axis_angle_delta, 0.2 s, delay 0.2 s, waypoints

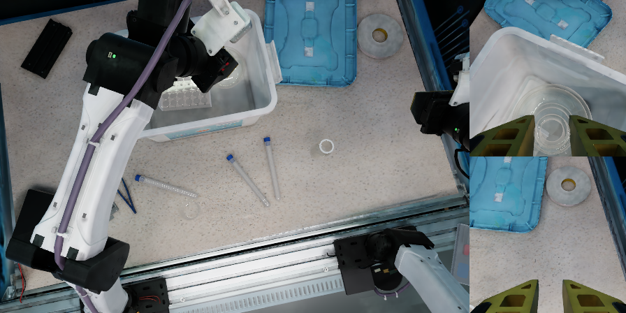R 290 -375 231, 66 -9 -74, -14 -99 -1, 14. L 435 -22 250, 31 -57 -76, -89 -46 -2, 22. Camera 172 13 761, 15 -3 -99, -20 -98 0

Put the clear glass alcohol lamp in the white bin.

right position: 0.0 -0.1 0.0; rotation: -0.61 0.79 0.09 0.6; gripper: 1.6
left position: 4.7 -1.6 -5.0; rotation: -0.33 0.27 -0.90 2.4; gripper: 1.5
